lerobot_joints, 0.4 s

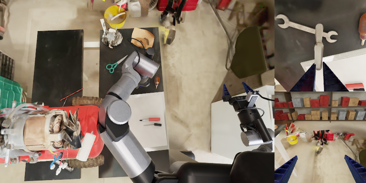R joints 10 -19 5 -135 -11 40 -81, 442 -217 139, 96 15 -25, 15 -99 -2, 103. L joints -94 64 -98 -74 105 74 68, 429 299 73, -4 6 -100, -15 -99 -5, 17. Camera 195 291 1008, 21 1 -98, 4 -100 0
{"right_j1.pos": 9.8, "right_j2.pos": -18.8, "right_j3.pos": 4.8, "right_j4.pos": -135.3, "right_j5.pos": -10.9, "right_j6.pos": 39.9, "right_j7.pos": -81.4, "right_grip.pos": 100, "left_j1.pos": -93.8, "left_j2.pos": 63.7, "left_j3.pos": -97.6, "left_j4.pos": -74.3, "left_j5.pos": 105.3, "left_j6.pos": 73.6, "left_j7.pos": 68.4, "left_grip.pos": 16}

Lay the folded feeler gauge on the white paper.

{"right_j1.pos": 9.8, "right_j2.pos": -18.8, "right_j3.pos": 4.8, "right_j4.pos": -135.3, "right_j5.pos": -10.9, "right_j6.pos": 39.9, "right_j7.pos": -81.4, "right_grip.pos": 100, "left_j1.pos": -95.0, "left_j2.pos": 63.8, "left_j3.pos": -98.3, "left_j4.pos": -78.0, "left_j5.pos": 108.1, "left_j6.pos": 74.6, "left_j7.pos": 48.7, "left_grip.pos": 0}
